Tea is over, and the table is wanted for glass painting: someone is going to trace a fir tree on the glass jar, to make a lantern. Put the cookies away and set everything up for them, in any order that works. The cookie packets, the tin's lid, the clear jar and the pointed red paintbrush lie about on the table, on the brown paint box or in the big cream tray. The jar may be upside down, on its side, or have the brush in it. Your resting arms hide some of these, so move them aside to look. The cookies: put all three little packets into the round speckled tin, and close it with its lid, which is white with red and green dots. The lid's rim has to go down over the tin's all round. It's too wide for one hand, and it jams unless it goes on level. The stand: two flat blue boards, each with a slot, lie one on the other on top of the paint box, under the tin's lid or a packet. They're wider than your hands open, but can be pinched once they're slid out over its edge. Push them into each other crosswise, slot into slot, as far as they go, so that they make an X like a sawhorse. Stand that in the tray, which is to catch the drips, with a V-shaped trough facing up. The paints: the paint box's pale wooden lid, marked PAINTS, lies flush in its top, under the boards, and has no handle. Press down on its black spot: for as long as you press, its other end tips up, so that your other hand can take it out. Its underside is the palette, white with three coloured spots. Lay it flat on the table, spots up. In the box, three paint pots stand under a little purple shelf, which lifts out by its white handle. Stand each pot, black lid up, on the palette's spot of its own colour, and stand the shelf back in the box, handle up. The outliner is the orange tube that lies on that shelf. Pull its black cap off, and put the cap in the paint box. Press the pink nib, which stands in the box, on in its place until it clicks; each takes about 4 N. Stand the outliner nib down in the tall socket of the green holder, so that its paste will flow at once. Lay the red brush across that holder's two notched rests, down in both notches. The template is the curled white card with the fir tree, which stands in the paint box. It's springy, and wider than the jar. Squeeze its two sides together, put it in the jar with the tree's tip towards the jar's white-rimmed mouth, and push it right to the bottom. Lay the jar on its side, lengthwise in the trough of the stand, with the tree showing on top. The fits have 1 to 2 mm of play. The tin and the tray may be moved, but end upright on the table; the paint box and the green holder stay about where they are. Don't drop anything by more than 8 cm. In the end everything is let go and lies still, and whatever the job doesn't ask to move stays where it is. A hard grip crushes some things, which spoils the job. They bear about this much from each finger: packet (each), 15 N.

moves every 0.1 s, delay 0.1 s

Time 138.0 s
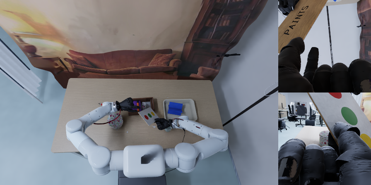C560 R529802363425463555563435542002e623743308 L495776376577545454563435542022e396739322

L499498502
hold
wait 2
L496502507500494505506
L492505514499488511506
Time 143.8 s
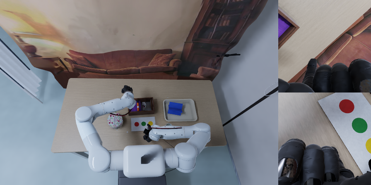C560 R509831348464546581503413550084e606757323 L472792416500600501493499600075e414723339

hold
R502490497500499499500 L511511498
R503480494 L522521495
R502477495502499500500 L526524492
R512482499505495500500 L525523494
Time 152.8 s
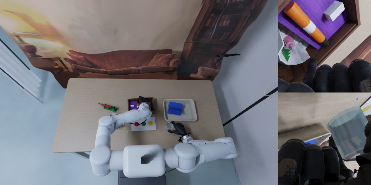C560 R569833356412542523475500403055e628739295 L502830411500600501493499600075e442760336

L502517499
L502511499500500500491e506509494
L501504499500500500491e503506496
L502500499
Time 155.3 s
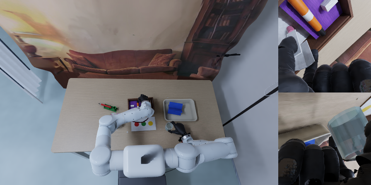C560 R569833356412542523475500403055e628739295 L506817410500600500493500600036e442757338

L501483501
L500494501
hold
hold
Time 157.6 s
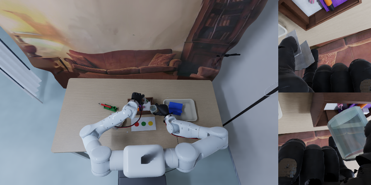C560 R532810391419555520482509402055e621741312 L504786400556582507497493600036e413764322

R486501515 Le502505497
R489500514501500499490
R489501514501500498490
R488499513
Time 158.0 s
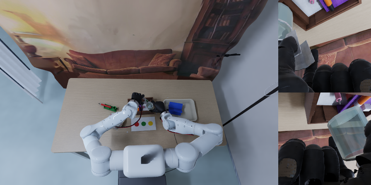C560 R526810396420557520483510402055e617744318 L504786400556582507497493600036e413765321

R491499511
R493500509
R494501507500500499490
R495500507
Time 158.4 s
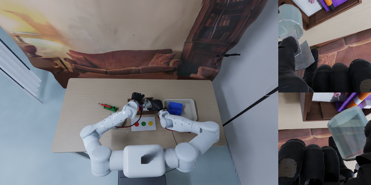C560 R523810400421558520483511402055e614745322 L504786401556582507497493600036e413765321

R495500507
R495500507500500499490
R495500506
R497499504
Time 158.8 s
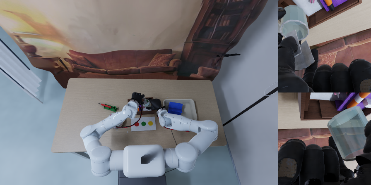C560 R520810402421559520484511402055e612746323 L504786401556582507497493600036e413765321

hold
hold
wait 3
L499503500499497498500
L499506499497493497500
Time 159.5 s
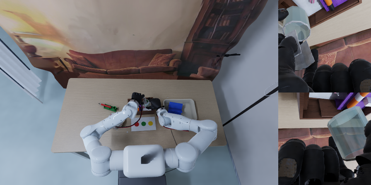C560 R520810402421559520483511402055e612746324 L504787401557582508496494600036e414766321

L500506499496492498500
L501506499497494498500
L500507500498495498500e509511495
L500508500498495499500e510513493
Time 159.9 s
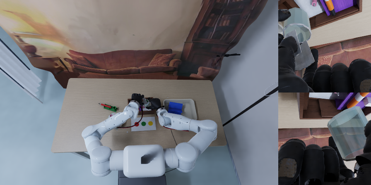C560 R520810402421559520483511402055e612746324 L504789400559580510486497599036e416768321

L501508500498497499500
L501507501
L500508501
L501506501e506509493
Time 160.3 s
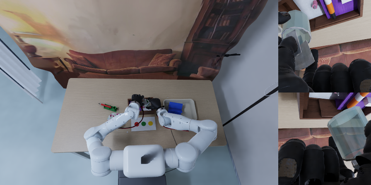C560 R520810402421559520483511402055e612746324 L505791400559580511483499599036e419771319

L498504500e505510491
L495504499
L497503500500499506500
L501503501499499512500
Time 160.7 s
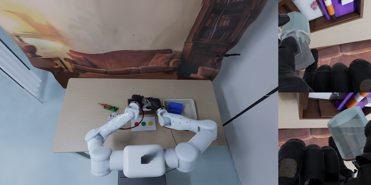C560 R520810402421559520484511402055e612746324 L504793400557582511483498599036e421772319

L505503501499500514500
L505503500499500513500e520496514
L504505500499500508500e517503504
L504508500499499503500
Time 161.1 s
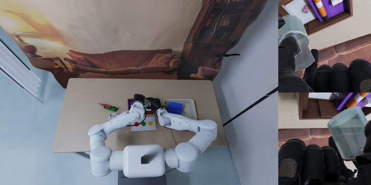C560 R520810402421559520483511402055e612746324 L506794401542590510483497599035e426770324

L502509501499499503500
L502508500
L501508500e506506496
L501509500500500502500e507508494
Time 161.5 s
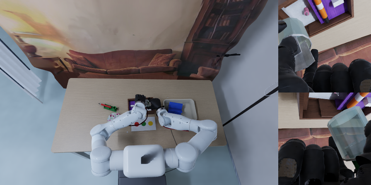C560 R520810402421559520483511402055e612746324 L507796401540591510483497598035e429771324

L502510500
L502510500
L501506500
L500504499
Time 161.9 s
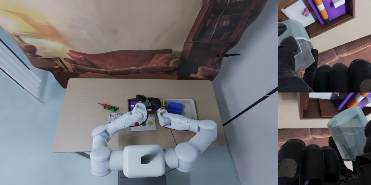C560 R521810402422559520483511402055e612746324 L508798401539592510483496598035e430773323

L499504499
L499503499
L499503499
L499503499
L499503499
L499503499
L500500500
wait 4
L500500500500500500522
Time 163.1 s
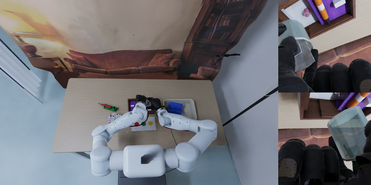C560 R521810402422559520483511402055e612746324 L508798401539592510483497598038e431773323

L500500500500500500522
L500500500500500500512
hold
hold
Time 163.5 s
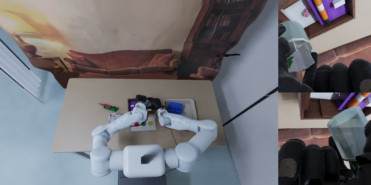C560 R521810402422559520483511402054e612746324 L507798401538592510483497598052e430772324

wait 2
L498487499
L495474498
R502501500 L500473506507501500500
R503503500 L504480514512502501500
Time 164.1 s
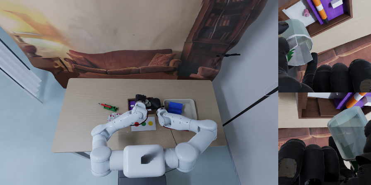C560 R520809402421558520484511402054e612746324 L507791401538592512483494598052e430771325

R502502500 L506487514513502503500
R502502500 L507486516513501503500e508504498
R502502499 L508487515513501502500e509506497
R501502500 L508489514512501502500
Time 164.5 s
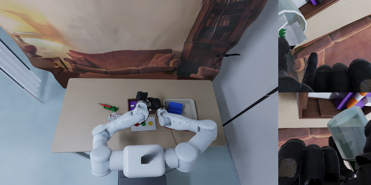C560 R520810402421559520483511402054e612746324 L510786407535589528487475596052e432772325

L505501509507501501500
L505512504
L503517502
L503515502
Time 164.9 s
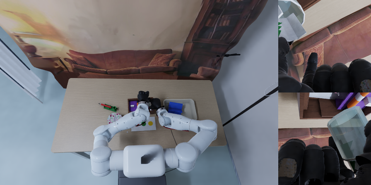C560 R520810402422559520483511402054e612746324 L512789409534588533488469594052e433774323

L502510502e507509492
L501508501e507509492
L500507501
L500507501
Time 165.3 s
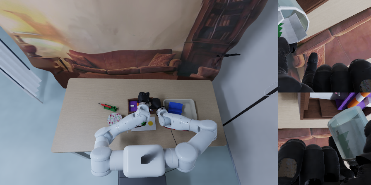C560 R521810402422559520483511402054e612746324 L513793410534588533488469594052e435776321

L500504501
L500504501
L501505502
L501506502
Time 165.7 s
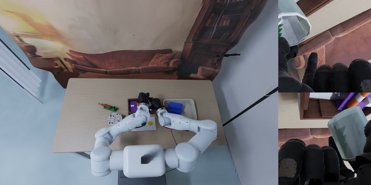C560 R521810403422559520483511402054e612746324 L513795410534588533488469594052e436777320

L500503501e505504496
R498498499 Le504504496
R498498499
R498498499
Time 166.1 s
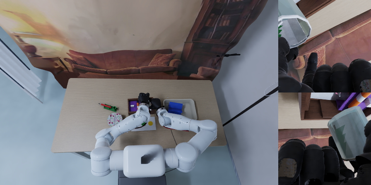C560 R521811403422559520483511402054e612746324 L513796410535588533488469594052e436778319

R499498499
R499498499
R498498500
R498499500
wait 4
R514499500499499495490 L498490500
R529499501498499490490 L495480499
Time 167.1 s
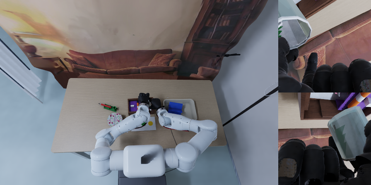C560 R521810402423561518485511402054e613744323 L513796410534588532488470595052e436778319

R537500503497501489490 L493475501
R540501503497502488490 L488485500499500499500
R541501502497502487490 L483494498496500499500
R543501502496502487490 L479497498495500499500
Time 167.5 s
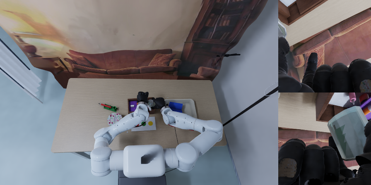C560 R535810402434573515487509401054e618737320 L509790409535589530488473595052e432776319

R542501502496502487490 L475503498494501497500
R542500502496502486490 L471511497493501496500
R542500501496502487490 L468514497492500497500
R542500502497502487490e508493487 L468514496491500497496
